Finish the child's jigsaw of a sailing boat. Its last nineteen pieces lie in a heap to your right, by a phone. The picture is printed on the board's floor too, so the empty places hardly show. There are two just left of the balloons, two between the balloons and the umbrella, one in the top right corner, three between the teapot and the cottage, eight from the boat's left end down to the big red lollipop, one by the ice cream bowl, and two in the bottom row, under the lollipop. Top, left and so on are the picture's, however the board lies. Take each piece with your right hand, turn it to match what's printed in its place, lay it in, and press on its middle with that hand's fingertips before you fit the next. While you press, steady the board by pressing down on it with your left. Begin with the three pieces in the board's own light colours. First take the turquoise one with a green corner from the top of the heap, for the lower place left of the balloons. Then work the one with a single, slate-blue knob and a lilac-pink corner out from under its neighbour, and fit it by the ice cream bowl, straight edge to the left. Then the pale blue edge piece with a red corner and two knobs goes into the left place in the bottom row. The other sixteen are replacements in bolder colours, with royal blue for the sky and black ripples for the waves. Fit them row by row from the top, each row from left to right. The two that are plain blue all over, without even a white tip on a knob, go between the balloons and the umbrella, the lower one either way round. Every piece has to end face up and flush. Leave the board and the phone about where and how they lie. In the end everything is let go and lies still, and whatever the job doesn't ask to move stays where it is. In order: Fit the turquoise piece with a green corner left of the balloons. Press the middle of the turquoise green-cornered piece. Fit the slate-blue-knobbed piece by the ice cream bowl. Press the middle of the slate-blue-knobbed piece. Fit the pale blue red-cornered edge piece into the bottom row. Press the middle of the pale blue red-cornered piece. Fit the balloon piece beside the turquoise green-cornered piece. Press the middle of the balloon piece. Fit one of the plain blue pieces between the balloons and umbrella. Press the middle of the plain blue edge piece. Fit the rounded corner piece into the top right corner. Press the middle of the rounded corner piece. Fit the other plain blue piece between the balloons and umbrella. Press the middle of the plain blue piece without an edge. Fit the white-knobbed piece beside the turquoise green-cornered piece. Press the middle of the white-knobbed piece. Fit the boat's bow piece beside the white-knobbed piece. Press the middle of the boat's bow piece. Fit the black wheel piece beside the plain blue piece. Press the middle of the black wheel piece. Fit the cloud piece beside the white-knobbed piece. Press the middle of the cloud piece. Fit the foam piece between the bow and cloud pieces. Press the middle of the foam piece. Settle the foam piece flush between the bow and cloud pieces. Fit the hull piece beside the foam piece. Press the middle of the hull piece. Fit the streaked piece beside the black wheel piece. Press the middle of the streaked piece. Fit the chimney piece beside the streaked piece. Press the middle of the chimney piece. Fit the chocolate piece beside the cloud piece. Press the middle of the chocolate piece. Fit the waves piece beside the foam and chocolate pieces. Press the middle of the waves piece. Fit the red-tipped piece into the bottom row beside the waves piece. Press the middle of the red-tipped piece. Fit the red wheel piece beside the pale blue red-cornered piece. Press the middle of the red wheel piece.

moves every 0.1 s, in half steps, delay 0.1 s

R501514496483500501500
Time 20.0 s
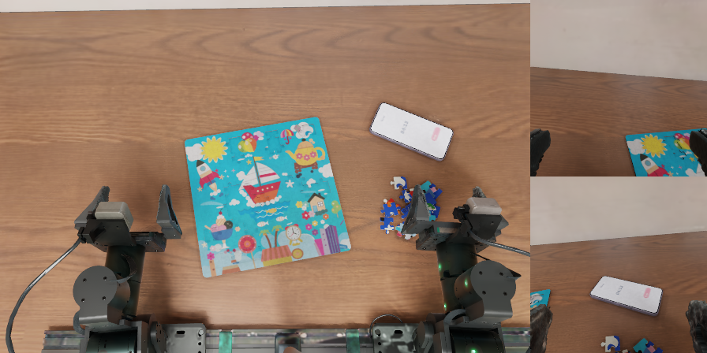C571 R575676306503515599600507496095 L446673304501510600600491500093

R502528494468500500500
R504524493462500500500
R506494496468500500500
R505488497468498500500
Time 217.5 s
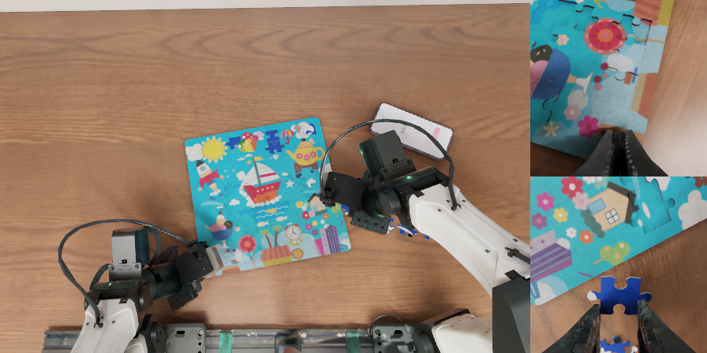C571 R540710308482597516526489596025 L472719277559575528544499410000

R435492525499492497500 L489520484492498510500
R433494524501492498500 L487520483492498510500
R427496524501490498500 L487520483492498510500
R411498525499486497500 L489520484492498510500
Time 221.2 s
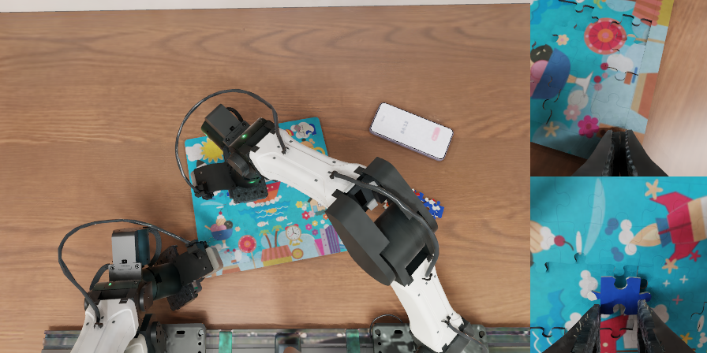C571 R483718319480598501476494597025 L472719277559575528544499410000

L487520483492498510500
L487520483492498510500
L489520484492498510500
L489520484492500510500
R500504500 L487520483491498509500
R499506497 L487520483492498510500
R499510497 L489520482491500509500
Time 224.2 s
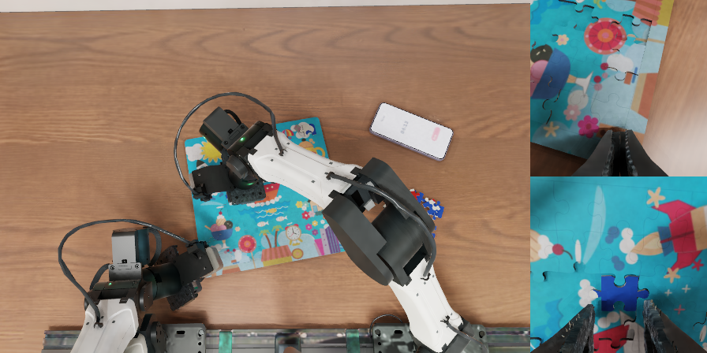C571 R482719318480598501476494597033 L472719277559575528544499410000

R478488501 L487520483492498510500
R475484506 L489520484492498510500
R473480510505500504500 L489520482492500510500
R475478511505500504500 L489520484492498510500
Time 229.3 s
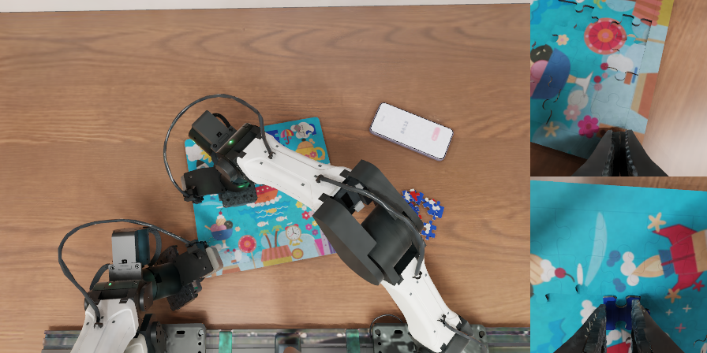C571 R479720317481598501478495597028 L472719277559575528544499410000

R571424513508544509512 L488522479489498509500
R566432516508540509506 L489522477489498509500
R573440520508542507500 L489522477489498509500
R579444516508542507500 L489522477489498509500
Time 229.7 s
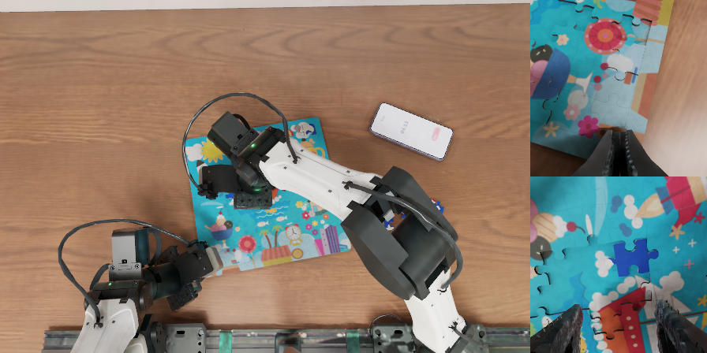C571 R489715316482598505496494600051 L472719277559575528544499410000

R571448513508536507500 L489522477489498509500
R575448516508538509500 L489522477489498509500
R579452516508540509500 L490522478489498509500
R574456512508536507500 L490522478489498509500
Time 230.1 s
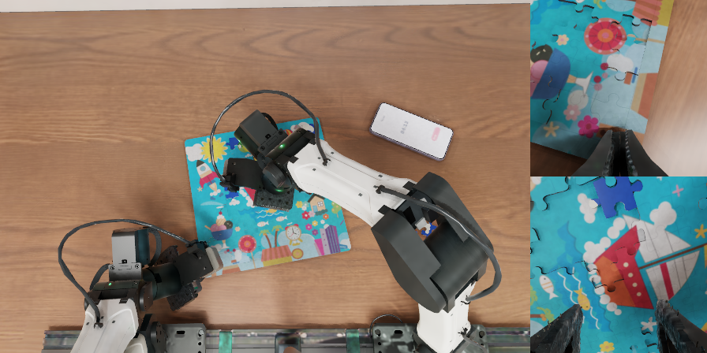C571 R501713316484598508515494599051 L472719277559575528544499410000

R576456513508538507500 L489522477489498509500
R580460512508540507500 L488522479489498509500
R572462511508536507500 L488522479489498509500
R576464513510538508500 L489522477489498509500
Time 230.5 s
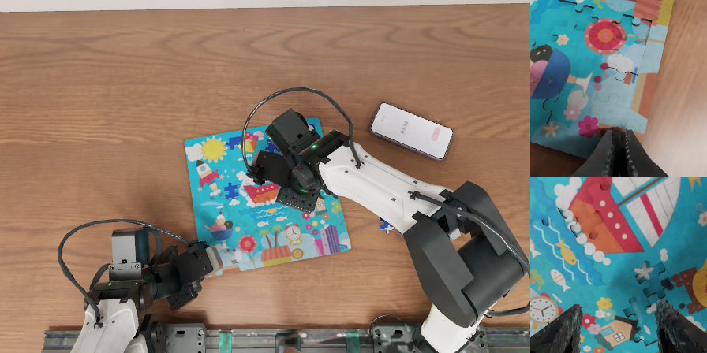C571 R514711316487599510533495594051 L472719277559575528544499410000

R579466509510538508500 L489522477489498509500
R575468508509534505500 L489522477489498509500
R577470511509536505500 L489522477489498509500
R582472508509538505500 L489522477489498509500
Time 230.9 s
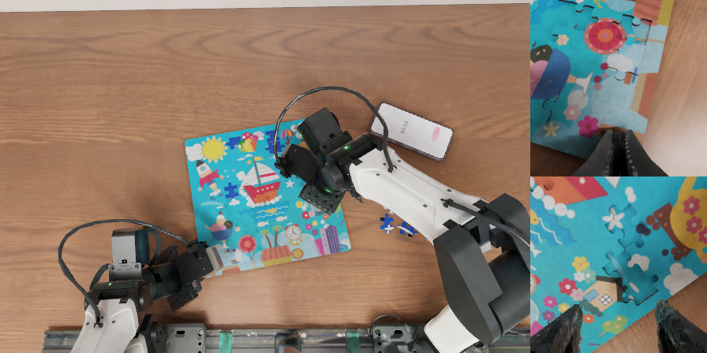C571 R525710316489599513549495587051 L472719277559575528544499410000

R575474508509536505500 L490522478489498509500
R575474508509536505500 L490522478489498509500
R580478508509538505500 L489522477489498509500
R574480506509534505500 L488522479489498509500
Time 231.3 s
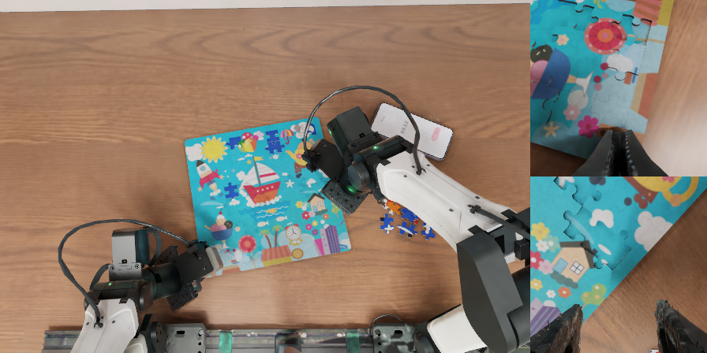C571 R537710316491599514565495576051 L472719277559575528544499410000

R576482506509534503500 L488522479489498509500
R580484506509536503500 L489522477489498509500
R574484506509534503500 L490522478489498509500
R577488504509534503500 L489522477489498509500
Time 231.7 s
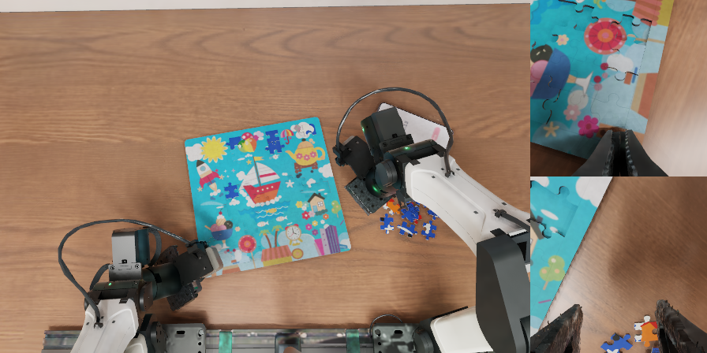C571 R550711316494599514578496563051 L472719277559575528544499410000

R578492505511536504500 L489522477489498509500
R573492503510532501500 L489522477489498509500
R563494502508530501500 L490522478489498509500
R554494503510528501500 L490522478489498509500
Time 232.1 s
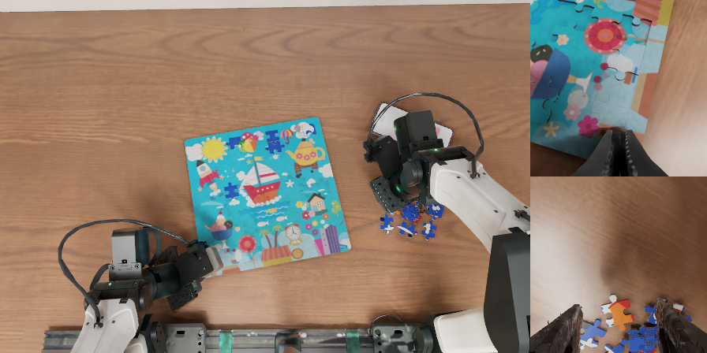C571 R561714316496599515588496548051 L472719277559575528544499410000

R552498502510528501500 L489522477489498509500
R544498500508526501500 L488522479489498509500
R532492500506518500500 L488522479489498509500
R525494500506522500500 L489522477489498509500
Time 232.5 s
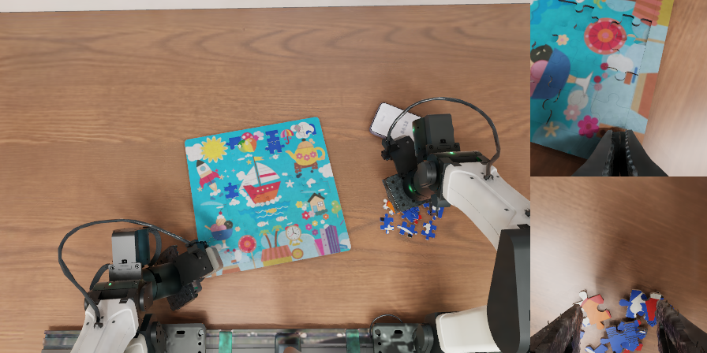C571 R568715317498599517593496537051 L472719277559575528544499410000

R523498499506526500500 L490522478489498509500
R526502498504530499500 L490522478489498509500
R525504496504528501500 L489522477489498509500
R520506496504520499500 L488522479489498509500
